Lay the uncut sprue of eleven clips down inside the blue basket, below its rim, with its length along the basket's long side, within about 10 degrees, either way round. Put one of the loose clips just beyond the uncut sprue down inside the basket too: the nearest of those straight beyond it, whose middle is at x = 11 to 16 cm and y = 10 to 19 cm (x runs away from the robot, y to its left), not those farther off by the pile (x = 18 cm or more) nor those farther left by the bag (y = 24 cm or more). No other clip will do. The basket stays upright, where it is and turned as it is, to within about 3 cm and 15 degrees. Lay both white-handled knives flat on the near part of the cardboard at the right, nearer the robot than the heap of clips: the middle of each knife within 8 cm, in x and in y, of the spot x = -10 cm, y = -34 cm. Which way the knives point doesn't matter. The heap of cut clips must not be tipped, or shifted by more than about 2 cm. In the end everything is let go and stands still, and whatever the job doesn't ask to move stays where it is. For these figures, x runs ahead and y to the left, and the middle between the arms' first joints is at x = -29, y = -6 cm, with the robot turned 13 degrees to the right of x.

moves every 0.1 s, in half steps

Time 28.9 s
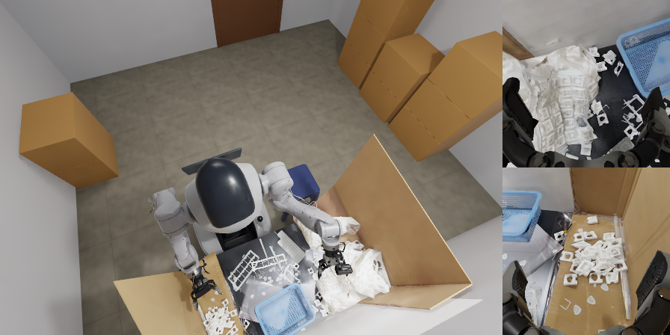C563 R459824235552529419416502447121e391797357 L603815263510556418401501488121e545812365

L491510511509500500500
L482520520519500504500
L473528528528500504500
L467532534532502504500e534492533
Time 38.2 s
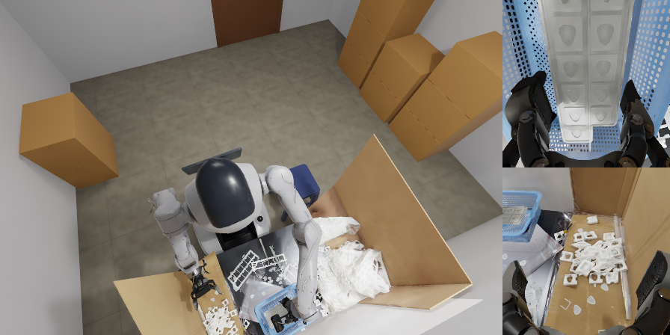C563 R459824235552529419416502447121e391797357 L548860227475596488455500589077e568776311

L507528495
L505532498
L501524498
L500514500
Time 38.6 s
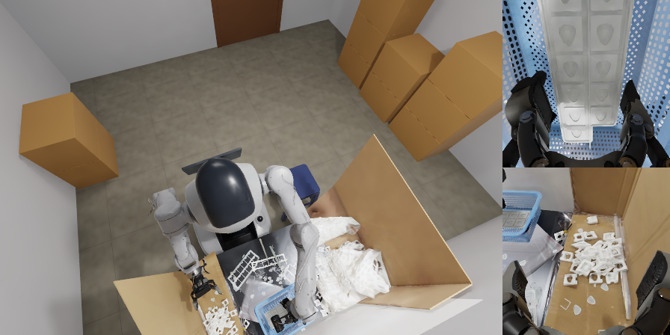C563 R459824235552529419416502447121e391797357 L549865227476596488455500589077e565776309

L502512501
L502514501e491488488
L502516501e489488487
L507514499
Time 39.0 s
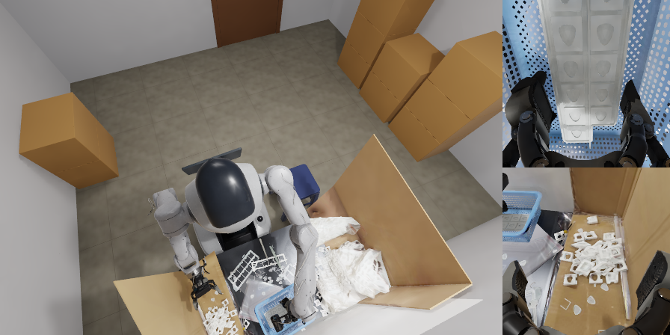C563 R459824235552529419416502447121e391797357 L549868227476596488455500589077e564775307

L504512497
L501510498
L502506501501502498514
L502502501501502498514
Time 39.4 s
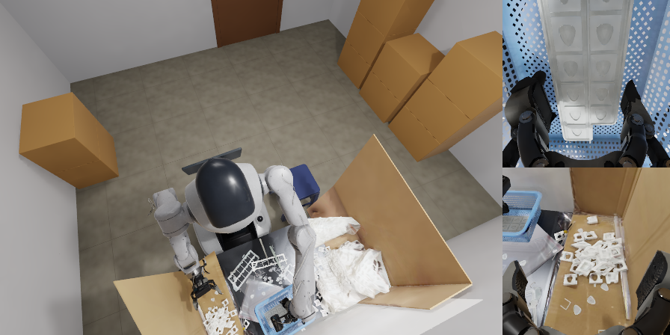C563 R459824235552529419416502447121e391797357 L549870227477597489455500589082e562775306

L501500498500500500512
hold
hold
hold
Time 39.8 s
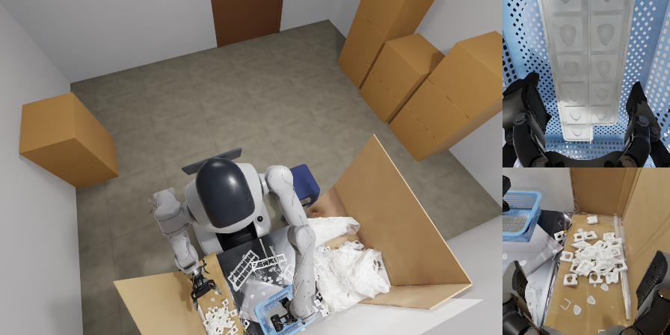C563 R459824235552529419416502447121e391797357 L549870227477597488455500589089e562775306

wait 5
L501474503
L502446505
L506426510497498501493
L508418518497496501493
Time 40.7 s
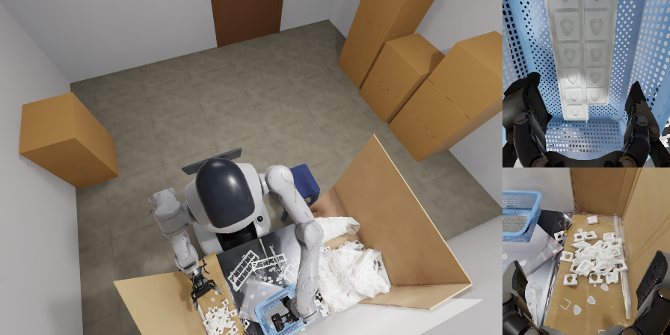C563 R459824235552529419416502447121e391797357 L550859229477597489454500589086e572773311

L514432533498494503489
L518448542496492503493
L524476555496488503491e566484562
L524492564498486503494e562488566
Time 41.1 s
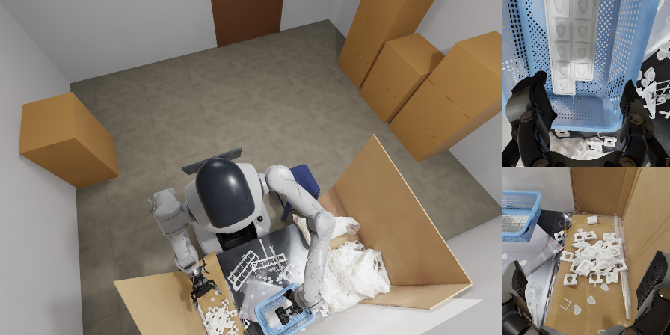C563 R459824235552529419416502447121e391797357 L554850238476596484447501585074e585770323

L529502571501488503492
L526502569498488503494
L527500567498486503492
L527500567498486503494
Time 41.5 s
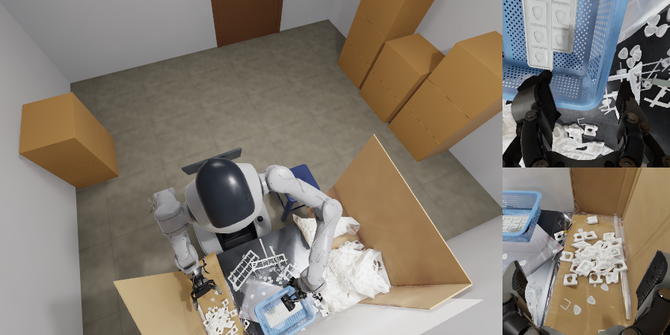C563 R459824235552529419416502447121e391797357 L559850251476595481440501580065e594769337

L525498566498486503492
L524500568498486503494
L525500566498486503492
L527504567499486502494
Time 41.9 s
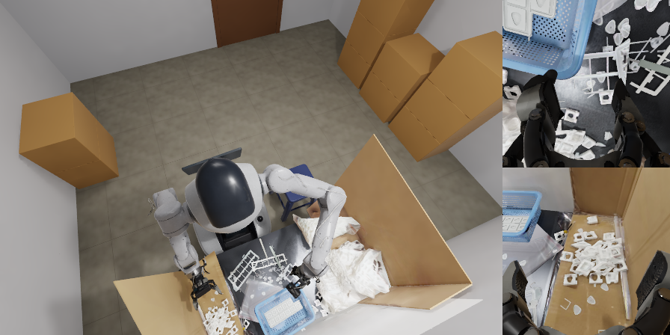C563 R459824235552529419416502447121e391797357 L564850265476594477432501573056e600766351

L525512562499488502494
L520520555501492503500
L515514536e501500535
L510518528e500506525
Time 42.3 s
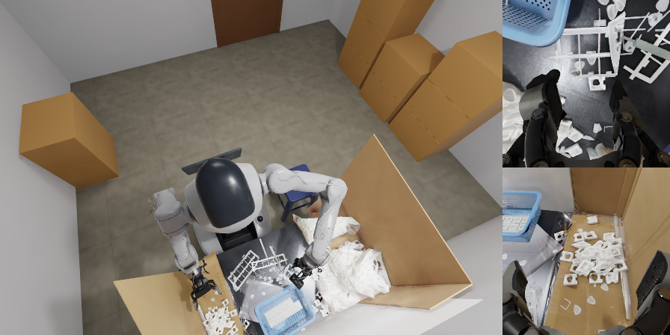C563 R459824235552529419416502447121e391797357 L568853274476594476429500570051e601764360

L508520523
L510524524500498500500
L509520521
L506512515
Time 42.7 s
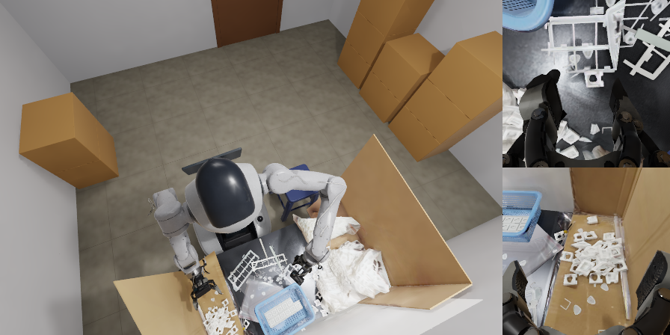C563 R459824235552529419416502447121e391797357 L569857277476594475428500570051e601764363

L504508509
L504510509
L507514513
L507514513
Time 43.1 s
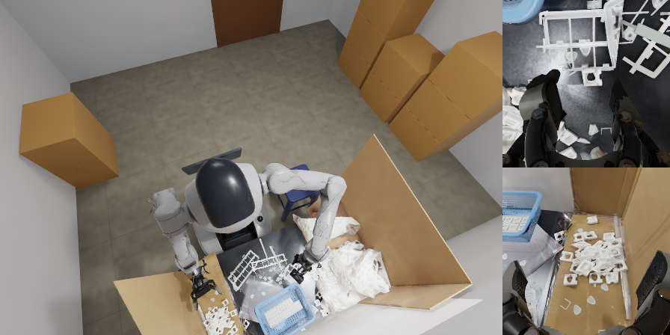C563 R459824235552529419416502447121e391797357 L569859279476594475428500570051e601764364

L508512511
L506510510
L505506507
L504504505
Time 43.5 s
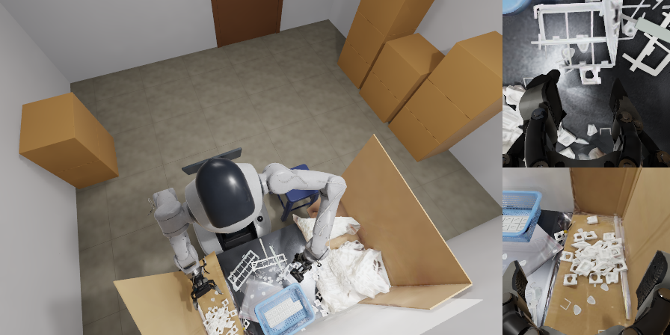C563 R459824235552529419416502447121e391797357 L570861280476594475428500570051e601765365

L503502502
L503502502
L503502502
L503502502
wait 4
L496514500500490500494
L490526501500484500494
L484526505501488503500
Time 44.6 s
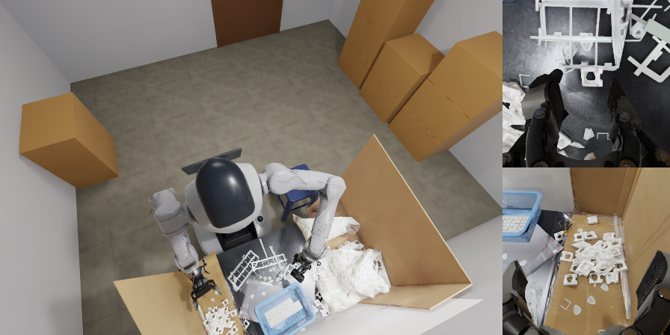C563 R459824235552529419416502447121e391797357 L570864281479594473423501564046e601766365

L487522502501494503500
L493518501
L494516499500498500500
L494516499
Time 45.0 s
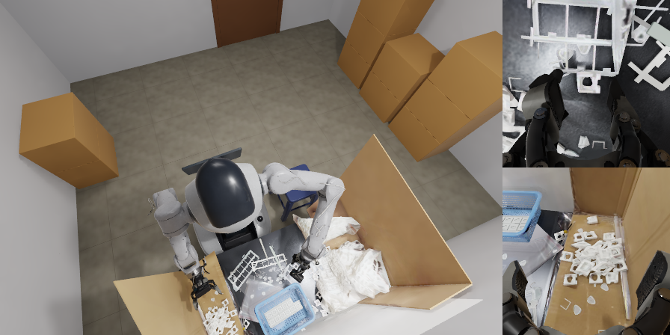C563 R459824235552529419416502447121e391797357 L569868281479594473421500562046e600768364

L493516501500498500500
L496510500
L496508500
L497510498
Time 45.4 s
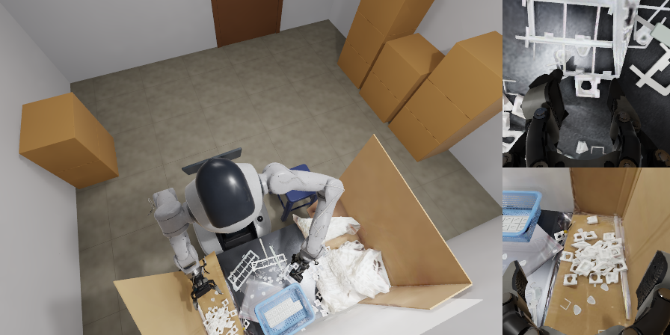C563 R459824235552529419416502447121e391797357 L569870281480594473421501561046e600769364

L496508500
L497504498499500502460
L497500498499500502460
L497500498500500500468
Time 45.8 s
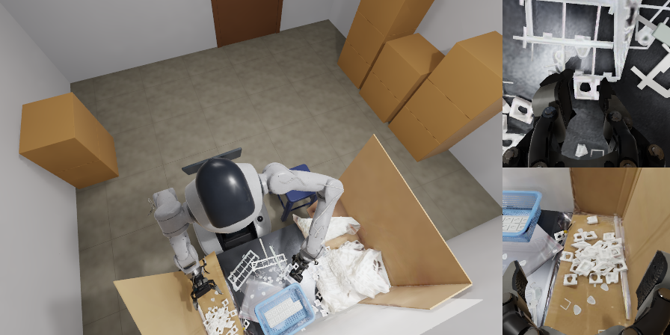C563 R459824235552529419416502447121e391797357 L569871281479594472420500561026e599769364

L497500498500500500475
L496500500500500500475
L496500500500500500475
hold
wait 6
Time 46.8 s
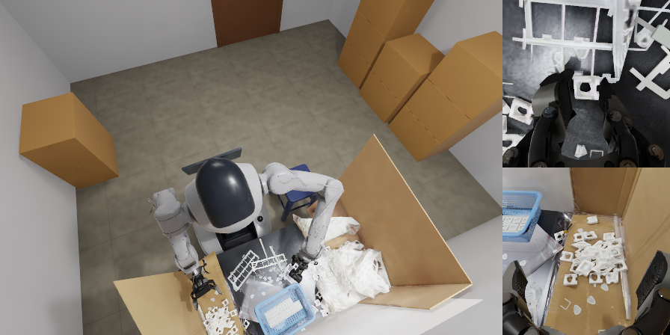C563 R459824235552529419416502447121e391797357 L568871281480594472420501561026e599769363

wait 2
L499476497
L499450493502502501490
L504424477498504499490
L504414468497504498490
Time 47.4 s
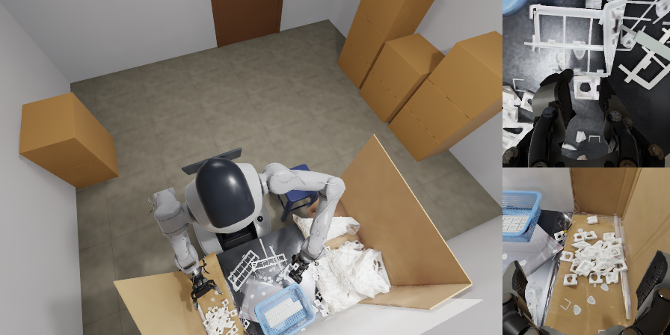C563 R459824235552529419416502447121e391797357 L567861279478594474422499562026e601767363

L497424457497508498490
L493436446498510499490
L488458436497510501490
L489474430496510500490
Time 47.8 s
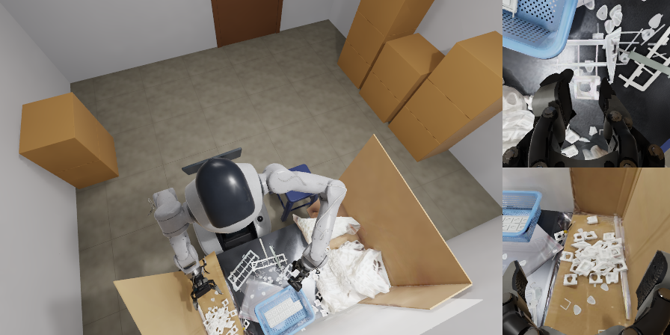C563 R459824235552529419416502447121e391797357 L564850269476594475427499568026e600766357

L488488431498510499490
L488492431498508499490e478530442
L488496431498508499490e473530442
L486498430498508499490
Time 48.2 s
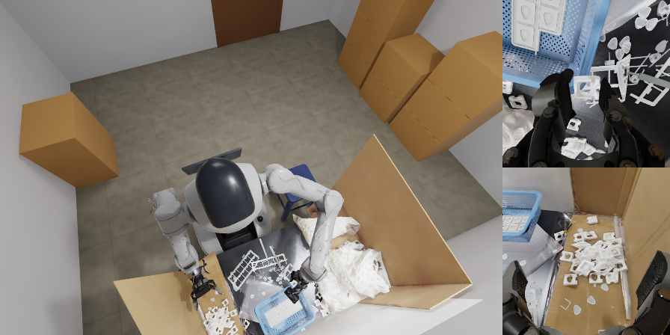C563 R459824235552529419416502447121e391797357 L560850256474594477432499574026e596772345

L489498430498508499490
L489498430498508499490
L489502434501508498490
L486502435501508498490
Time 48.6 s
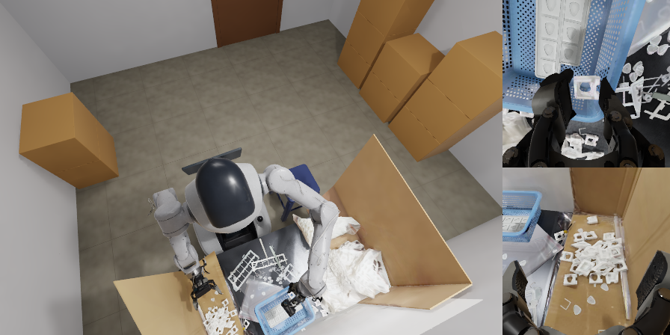C563 R459824235552529419416502447121e391797357 L556850243473594479438499578026e589774332

L489508437498506499490
L492516441498506499490
L495530451
L495536460
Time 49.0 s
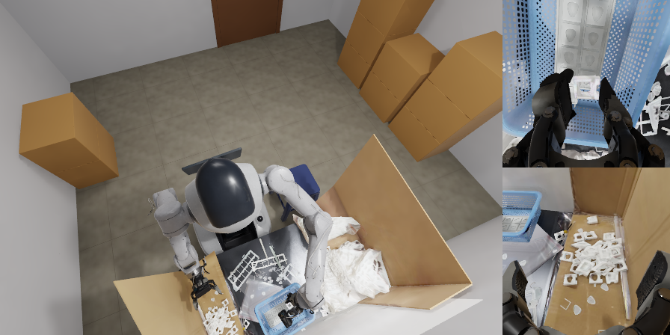C563 R459824235552529419416502447121e391797357 L553855232472594479441500580026e581775322

L499526477
L503524486
L505526487
L503526490
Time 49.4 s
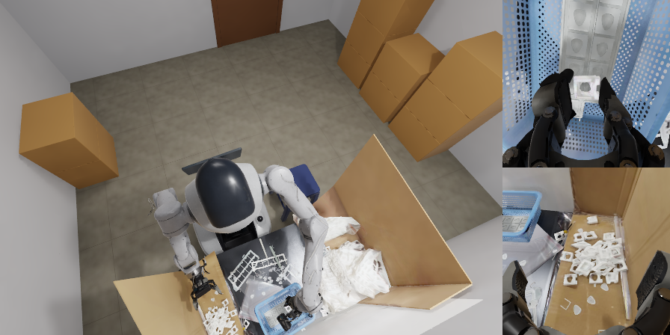C563 R459824235552529419416502447121e391797357 L552861229472594479440500580026e576777317

L503522495
L505512496
L505512498
L505512498
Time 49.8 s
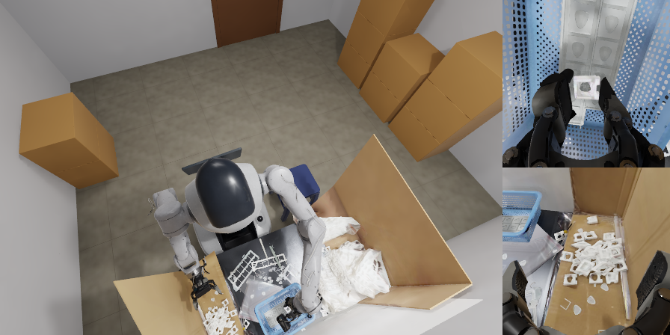C563 R459824235552529419416502447121e391797357 L552864228472594479440500580026e574777316

L504514500e496492491
L505514498e497490489
L509512496
L506508497
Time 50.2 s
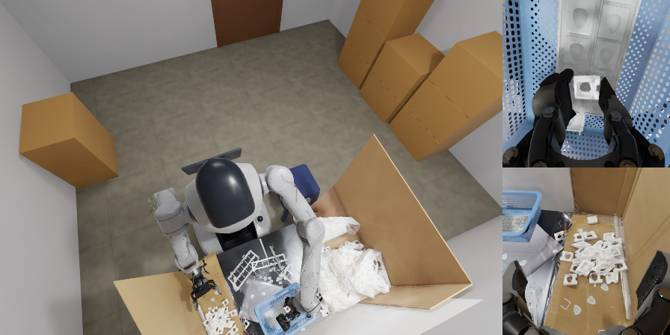C563 R459824235552529419416502447121e391797357 L552867228472594480440500580026e573777315

L505502498500500500519
L505500498500500500519
L507498499499500497515
L505498498
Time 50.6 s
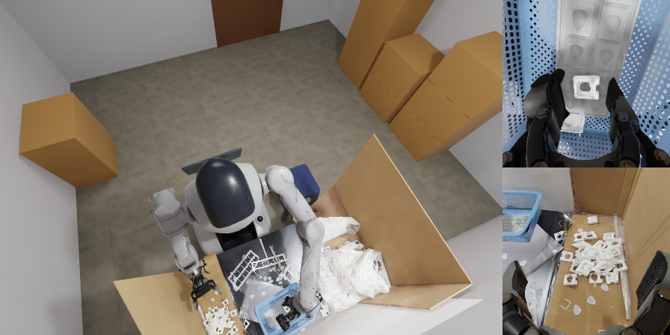C563 R459824235552529419416502447121e391797357 L552867228472594480441500581043e573777314

L507498499
L507500499
L505500498
hold
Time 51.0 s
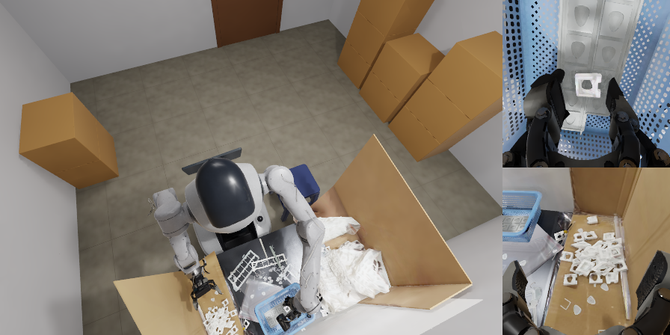C563 R459824235552529419416502447121e391797357 L553867228473594480441500580043e573776315

hold
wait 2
L498474503500504500500
L497448510500510500500
L496430516499518502500
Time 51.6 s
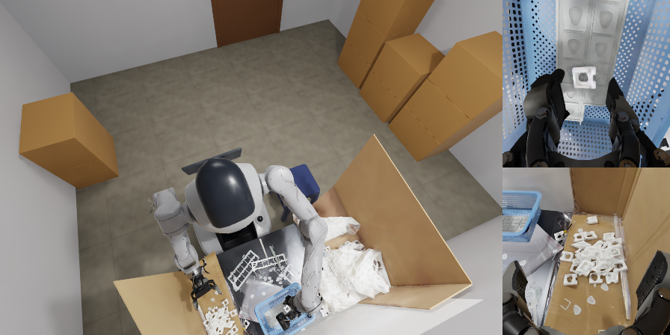C563 R459824235552529419416502447121e391797357 L552861230472594482445500584043e577774316

L495428525499524502500
L495444534499530502500
L491460541500536500500
L492482548498538499500
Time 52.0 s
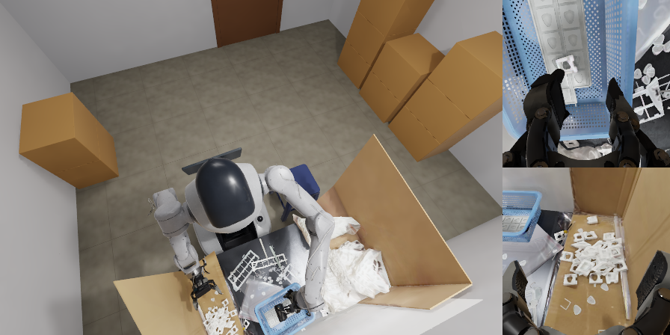C563 R459824235552529419416502447121e391797357 L550850238468594489467500594043e584769320

L491494550498538499500e530454508
L490502554502536501500e530422491
L499500555502538497500
L504500555501538494496
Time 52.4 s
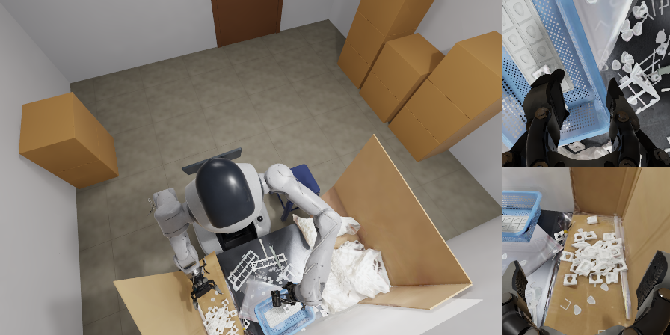C563 R459824235552529419416502447121e391797357 L547850248465593498493500600043e588758319

L498500554500538496500
L496500553501538498500
L495500554501538498500
L495502554501538498500
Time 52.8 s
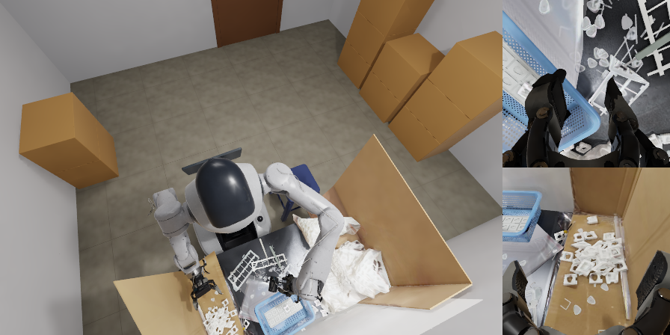C563 R459824235552529419416502447121e391797357 L545850259466594507522500598040e589749318

L490500554500538500500
L493504553500538500500
L489506553500538500500e493462487
L489512556500538500500e487458479
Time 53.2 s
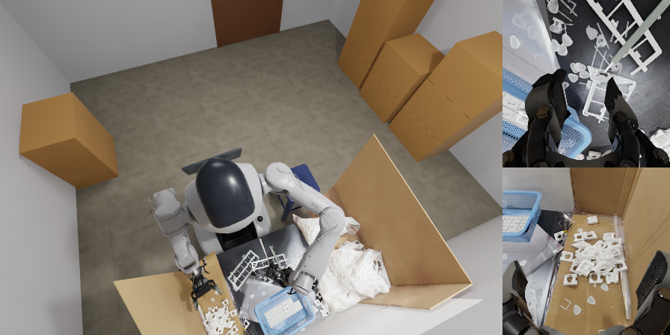C563 R459824235552529419416502447121e391797357 L543851270469594516548501588040e590745318

L493516558502540497500
L493520558501538498500
L488520555502538501500
L489522556503538499500e479480477
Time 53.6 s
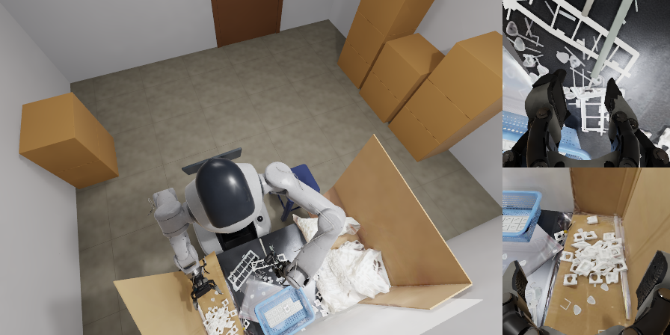C563 R459824235552529419416502447121e391797357 L541855281475594524571501571040e587741315

L488520550501534498500e475478475
L496512537501522498500
L496510528500518500500
L494510527500520500500
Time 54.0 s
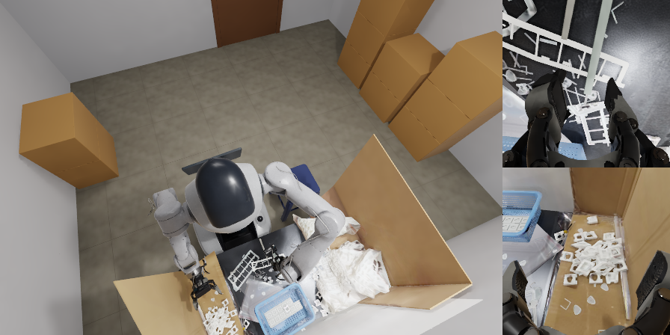C563 R459824235552529419416502447121e391797357 L540858289480594528582500557040e584738312

L493510528502518501500
L495508522502514501500e484492487
L497506514500508500500e486490488
L499504511501508498500
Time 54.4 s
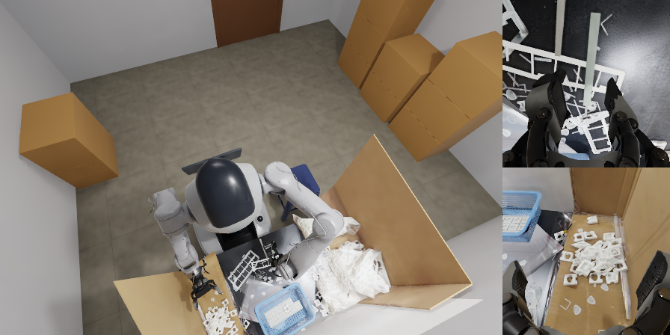C563 R459824235552529419416502447121e391797357 L539860293483594530587500550040e582737310

L498504512500508500500
L495504513500510500500
L497506514500510500500
L496506511500510500500
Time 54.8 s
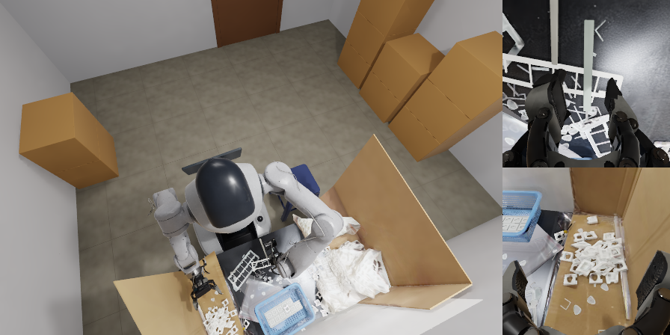C563 R459824235552529419416502447121e391797357 L538861295485594531590500544040e581737309

L497504510
L495500504
hold
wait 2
L498516508500502500490
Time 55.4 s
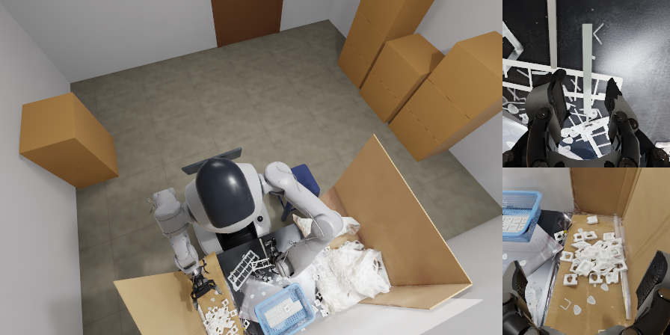C563 R459824235552529419416502447121e391797357 L538861296485594531591500542038e581737309

L499528511500502500490
L499524511500502500494
L500520504
L499520502
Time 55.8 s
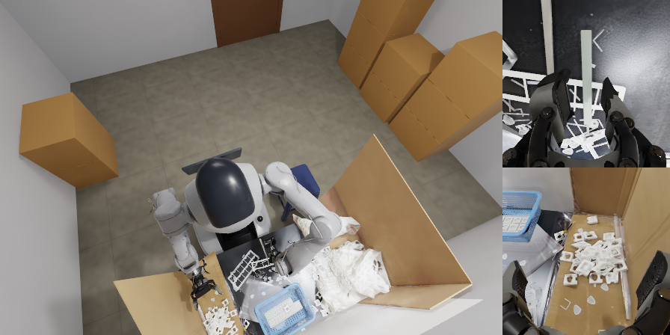C563 R459824235552529419416502447121e391797357 L537866298486594531591500541031e580741308

L502518501
L502516501
L502516501
L502516501
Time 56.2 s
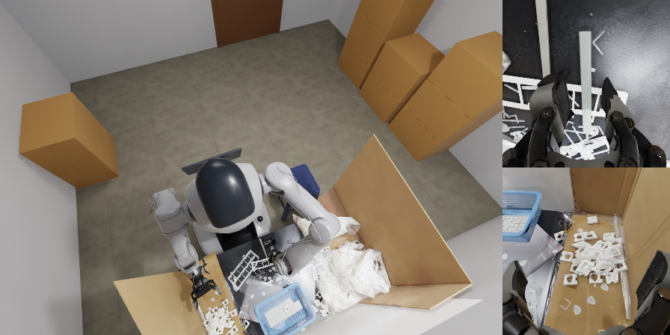C563 R459824235552529419416502447121e391797357 L538869298486594531591500541031e580743308

L501516498
L501510498
L500504500500500500469
L501502498500500500469
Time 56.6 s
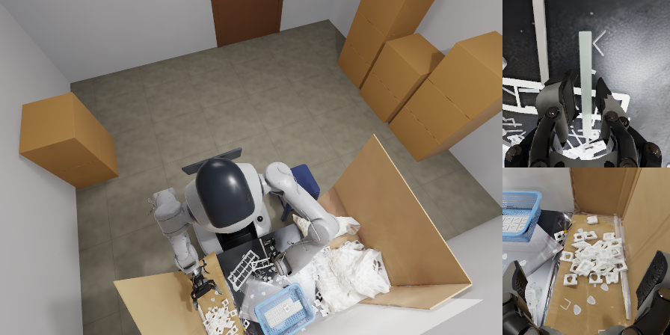C563 R459824235552529419416502447121e391797357 L537870298486594532591500541009e579744308

L501502498500500500483
hold
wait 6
L502500501500500500524
L502498501500500500524
